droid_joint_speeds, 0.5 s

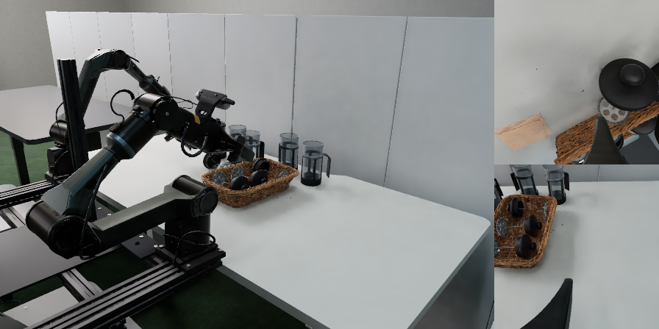R joints 1 -2 -28 -1 65 0, 107 -313 272, 85 1 -53, -1 -100 -2, 98. L joints 8 123 -78 -53 56 -25, 427 217 93, 17 -65 -74, 87 -26 42, 42. Camera -487 -923 558, 68 64 -35, 69 -72 1

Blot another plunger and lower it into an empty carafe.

[0.00, 0.00, 0.00, 0.00, 0.00, 0.00, 0.00, -0.10, -0.03, 0.15, -0.28, -0.22, 0.20, 0.57]
